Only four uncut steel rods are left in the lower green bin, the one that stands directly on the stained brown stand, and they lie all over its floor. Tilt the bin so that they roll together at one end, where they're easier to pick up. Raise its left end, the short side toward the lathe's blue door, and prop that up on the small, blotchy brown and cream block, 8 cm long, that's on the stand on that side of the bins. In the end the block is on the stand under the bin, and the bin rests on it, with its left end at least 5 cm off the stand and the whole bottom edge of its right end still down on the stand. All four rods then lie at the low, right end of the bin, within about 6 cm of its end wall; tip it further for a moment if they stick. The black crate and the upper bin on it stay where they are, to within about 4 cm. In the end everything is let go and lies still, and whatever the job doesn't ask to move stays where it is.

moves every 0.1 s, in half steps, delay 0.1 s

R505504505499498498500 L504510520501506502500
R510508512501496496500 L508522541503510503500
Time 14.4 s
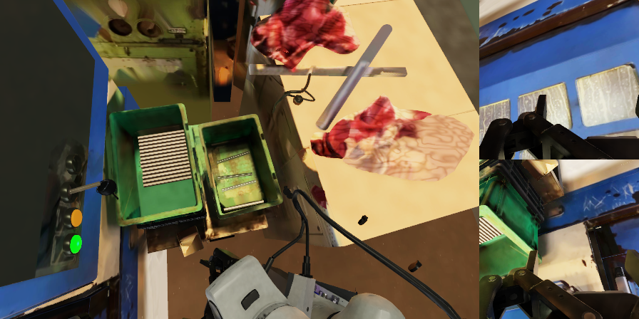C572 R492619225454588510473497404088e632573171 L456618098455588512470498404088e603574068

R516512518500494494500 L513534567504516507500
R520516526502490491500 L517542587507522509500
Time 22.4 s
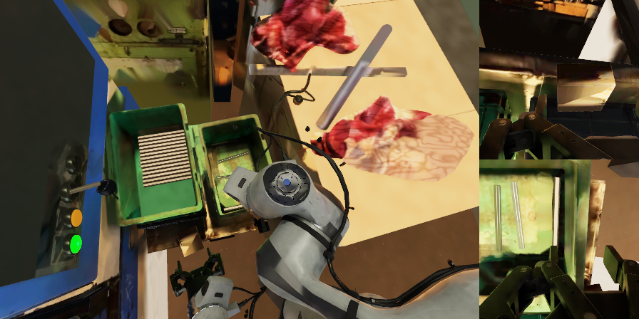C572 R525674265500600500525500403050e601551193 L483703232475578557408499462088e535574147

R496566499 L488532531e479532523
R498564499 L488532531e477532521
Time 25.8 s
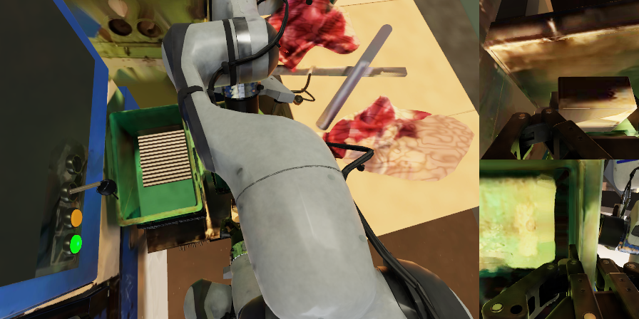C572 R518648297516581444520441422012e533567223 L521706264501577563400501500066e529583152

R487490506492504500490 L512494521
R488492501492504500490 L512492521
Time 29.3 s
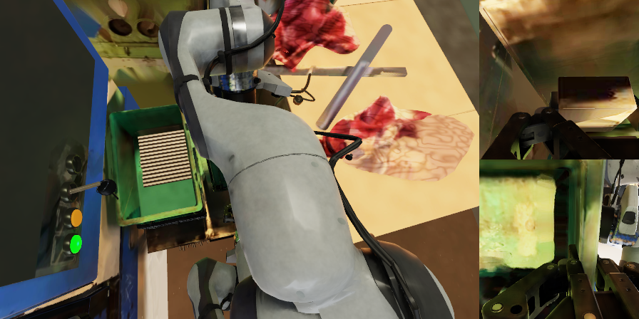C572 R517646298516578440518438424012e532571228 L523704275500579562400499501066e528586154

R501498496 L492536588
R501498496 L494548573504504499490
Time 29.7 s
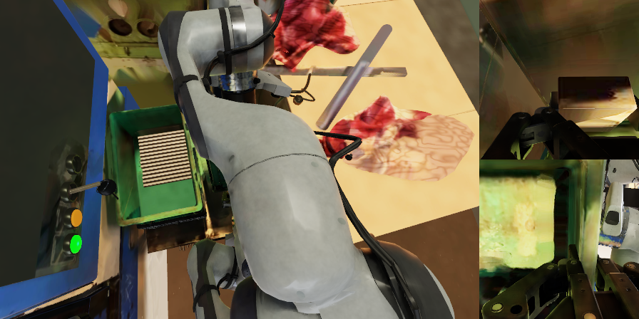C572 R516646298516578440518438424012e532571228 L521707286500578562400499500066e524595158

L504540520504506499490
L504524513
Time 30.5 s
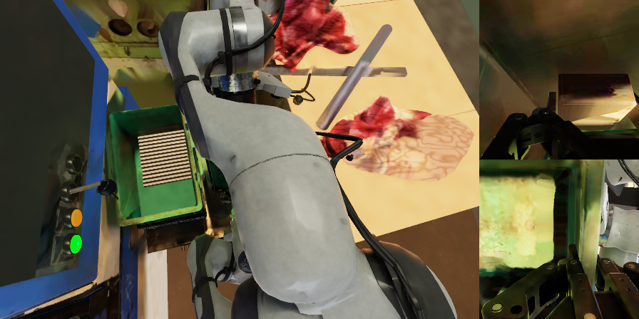C572 R516646297515578439518438424012e532571227 L520711288500578563400500500077e523600160

L504486434500504500505
L502482414
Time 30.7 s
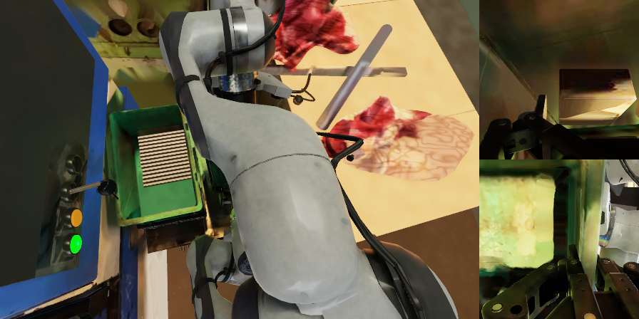C572 R516646297515578439518438424012e532570227 L521709288501577564400500501089e523598159

R505504496506498500490 L504478397
R508510491511500501490 L505474388
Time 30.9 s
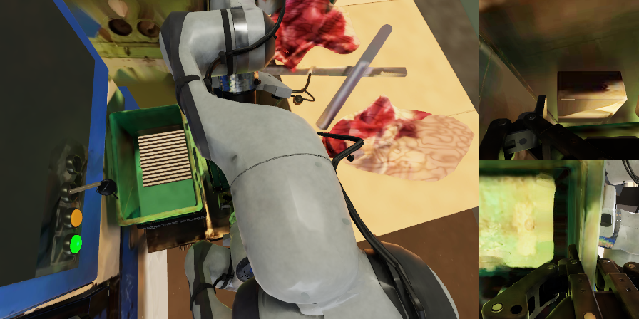C572 R516646297515578439519438424012e532570227 L520708284501576565400500502089e523595158

R513518480515500502490 L507472379
R516524468520500503490 L510472374
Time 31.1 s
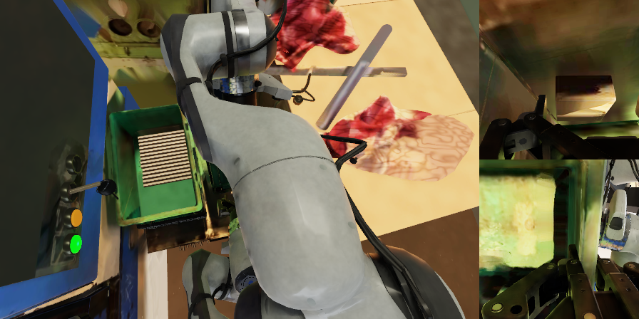C572 R517647296515579441519439423012e533568225 L520706278501576565400500502089e524590156

R515522473517500501490 L509478393
R516528468520500503490 L508478391
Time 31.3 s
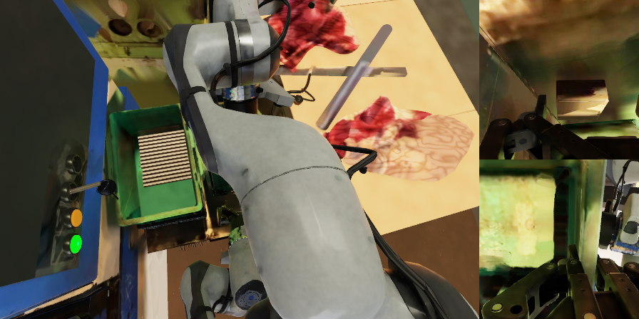C572 R517648294514581444520442421012e535565221 L520703272502576564400500503089e526585153

R517532464521500502490 L508478390
R516528468520500503490 L505482403
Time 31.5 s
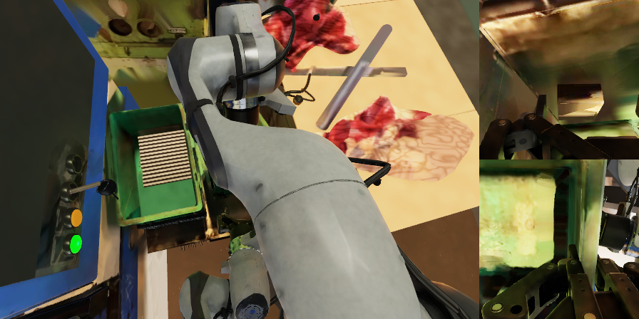C572 R518650291513584447520445419012e538561217 L520701266502577564400500503089e527581151

R519534463521500502490 L506480396
R520540461524502504490 L505476393
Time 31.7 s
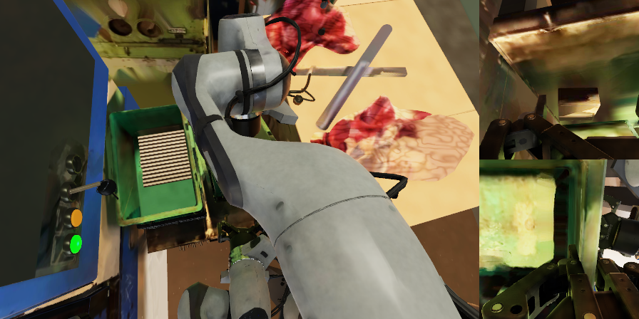C572 R518652288512586451521449416012e542557213 L520700260502577564400500503089e528577148

R518534468520502503490 L505478409
R519538465521502502490 L503480416
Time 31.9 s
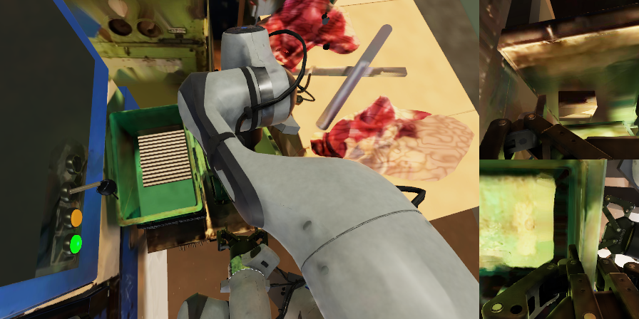C572 R519655285511589455522454414012e548554210 L520698254502577564400501502089e529574146

R521542463524502504490 L503482424
R521544465526502503490 L502488443
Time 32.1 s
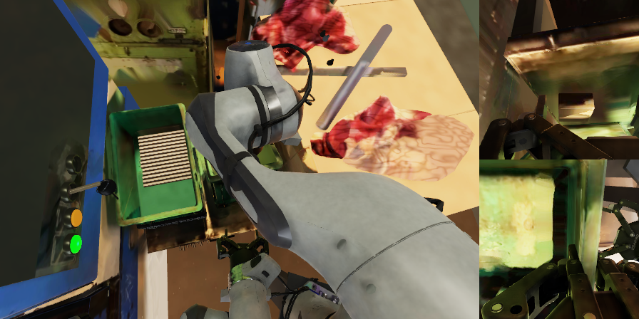C572 R520657282511591459522458412013e556551207 L520697250502577563400501502089e530571143

R520544467526502505490 L502494458e500478477
R516536475523504506490 L502496472e498486484
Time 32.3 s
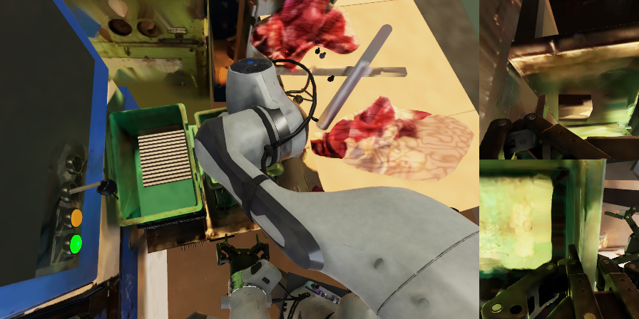C572 R521661279510593464523463410013e565549205 L520696247502577563400501502089e530570142

R514528484521504507490 L502498479
R512520492516504506490 L499500482
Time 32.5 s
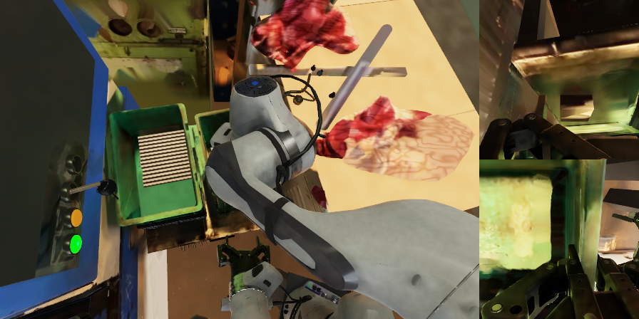C572 R522665275509595469523468408013e573548204 L521695246502577563400501502089e530569141

R510512499514504504490 L495502483
R509506504511504503490 L495502483
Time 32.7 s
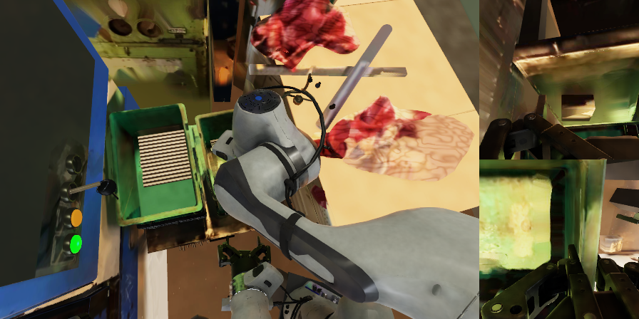C572 R523667273508596473524472407013e579548204 L521695246503577563400501503089e530569141

R508504506511504503490 L495502483
R509502508509504502490 L495502483
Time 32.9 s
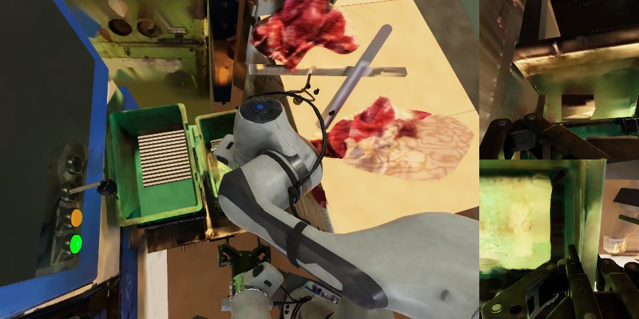C572 R523668272507596475524474406013e581548203 L521695246503577563400501503089e530569141

R511502509509502502490 L495502483
R512502511509502502490 L495502483
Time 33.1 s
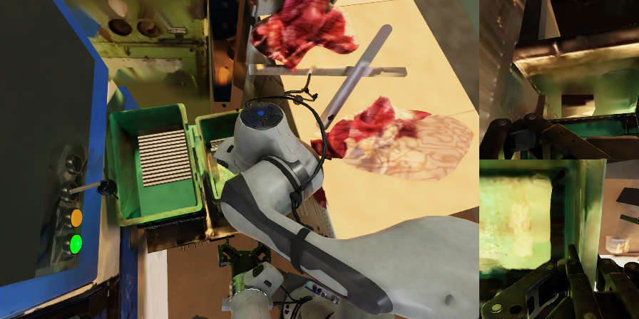C572 R523669272507597476524475406013e583548203 L521695246502577563400501503089e530569141

R511504509509504502490 L495500483
R510498512509504502540 L494498487
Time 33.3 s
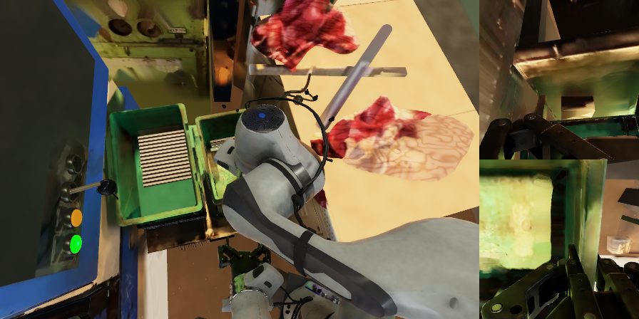C572 R523669271507597477524476406013e584549203 L521696245502578563400501502089e530569141

R509492518506504500540 L494496493
R508478521504504501540 L496496499
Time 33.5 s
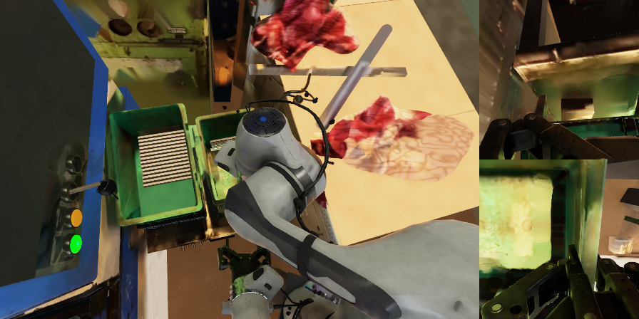C572 R523670271506597478525477406019e585549202 L521696243502578563400501502089e530568140

R511466530506506500540 L496496501
R512438542506506498540 L497496503
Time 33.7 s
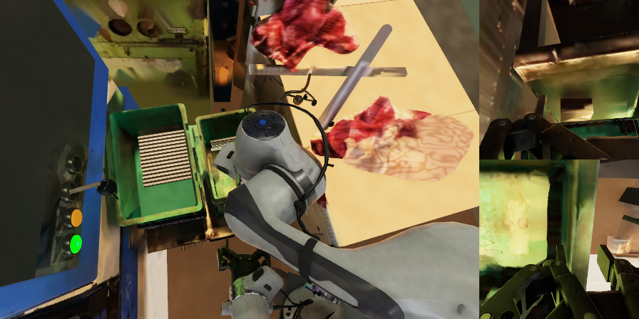C572 R522670269506597478526477406044e586549202 L521696243502578563400501502089e530568140

R512418549508508498536 L497496503
R515420554508508498523 L497496503
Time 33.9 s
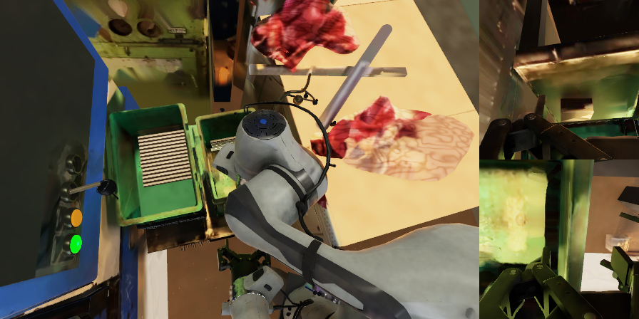C572 R522668269505597477526477406071e588549202 L521696243502578563400501502089e530568140

R514420556508508498510 L497498503e490498495
R518428555507508496500 L496498501e488498495
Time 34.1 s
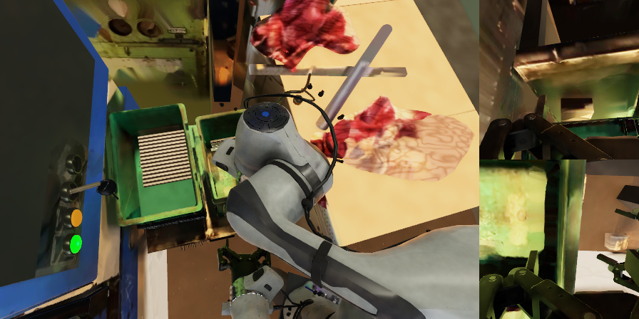C572 R521663269504597477527477406087e590549201 L521696243502578563400500502089e530568140

R517434553509508493500
R517440553509508493500 L495500497
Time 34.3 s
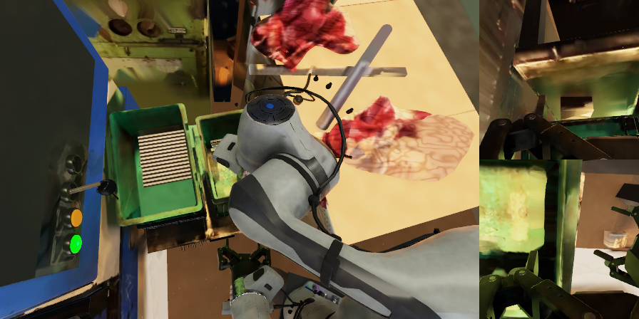C572 R521659270503597477527477406087e592550201 L521696244502578563400500502089e529568139

R517446551509508493500 L496500499
R518458549509508493500 L496498501
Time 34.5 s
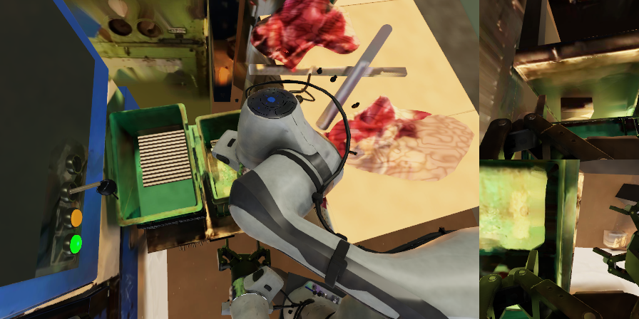C572 R521656271504597477527477406087e592550201 L520696243502578563400500502089e528568139

R520462546509508493500
R520462546509508493500
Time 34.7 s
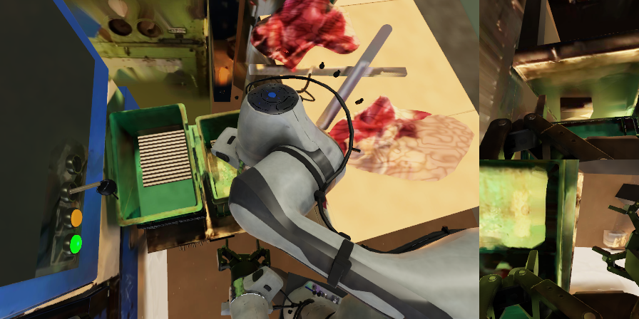C572 R521654271504597477527477406087e593550200 L520696243502578563400500502089e528568139

R519460544509508493500
R518458547509508493500
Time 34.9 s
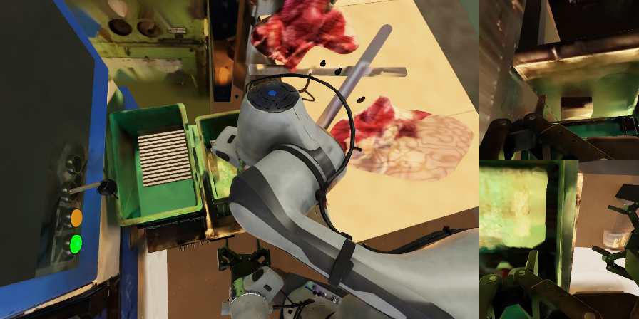C572 R521653272504597477527477406087e593550200 L520696243502577563400500502089e528568139

R517460545507508494500
R517466545507508494500
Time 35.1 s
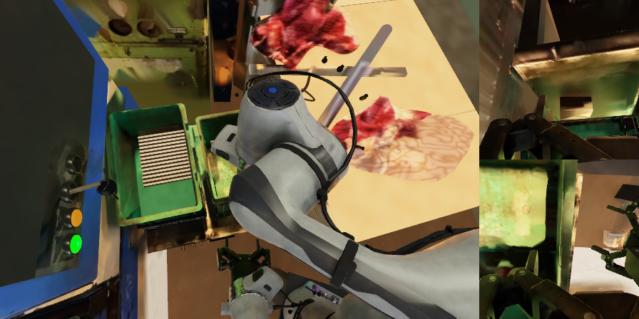C572 R521652272504597477527477406087e593550200 L520696243502577563400500502089e528568139

R518472543507508494500
R516476541507508494500
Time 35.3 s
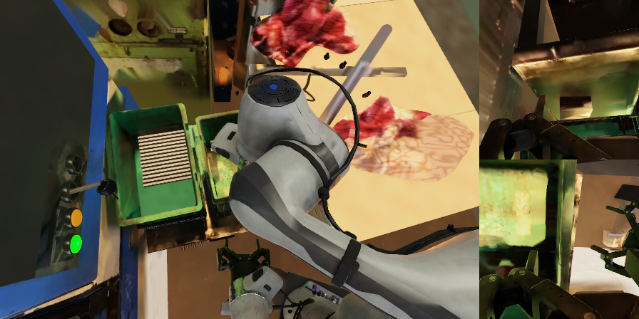C572 R521651272504597477527477406087e593550200 L520695243502577563400500502089e528568139

R516478541507508494500
R516478541507508496500
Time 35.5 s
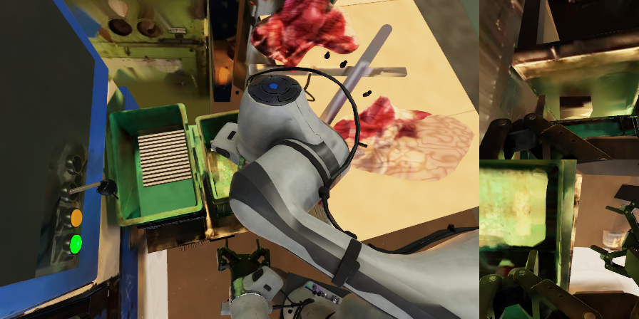C572 R521651272504597477527477406087e593550200 L520695243502577563400500502089e528568139

R516478541507508496500
R516478541507508496500
R516478541507508496500
R516478541507508496500
R515480537507506494500
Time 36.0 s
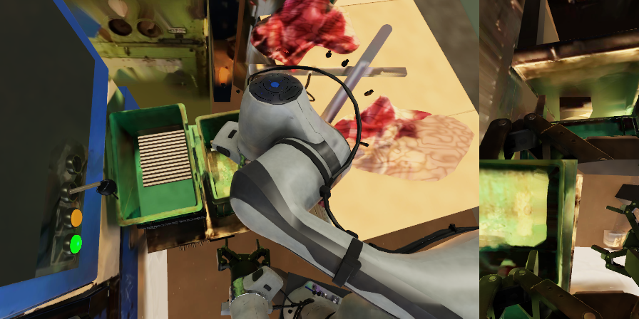C572 R521650274504597478526478406087e593550200 L520696243502578563400500502089e528568139

R512488526505504495500
R506496515503502495500
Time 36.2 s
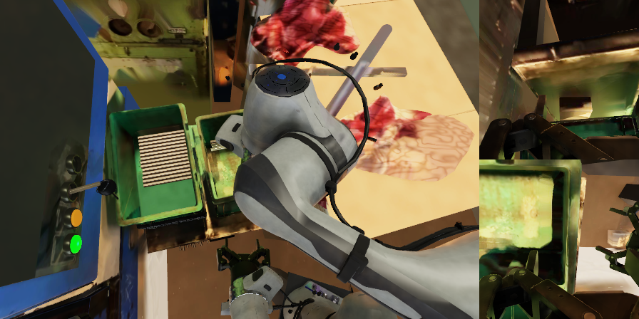C572 R522648276504598479524479405087e593550200 L520696243501578563400500502089e528568139

R502502508
R502504506
